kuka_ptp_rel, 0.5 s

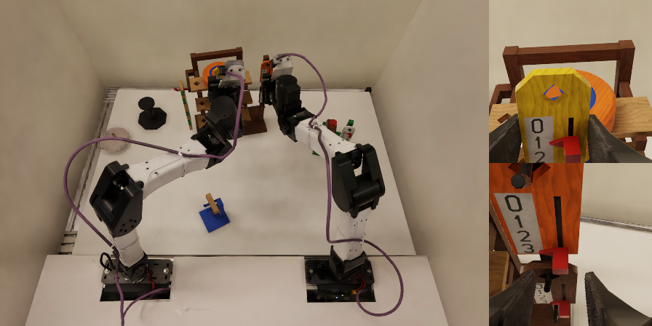R joints 24 111 85 15 12 2, 555 -101 246, 96 19 -19, 20 -98 0, 30. L joints -46 103 83 36 -55 17, 449 48 378, 97 17 16, 18 -98 -6, 40. Camera -166 -8 964, 50 -1 -86, 0 -100 1

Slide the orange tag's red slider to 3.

R: PTP_REL {A1 0.09, A2 0.04, A3 0.12, A4 -0.04, A5 0.11, A6 0.04}
R: GRIP(30.4)
L: GRIP(38.2)
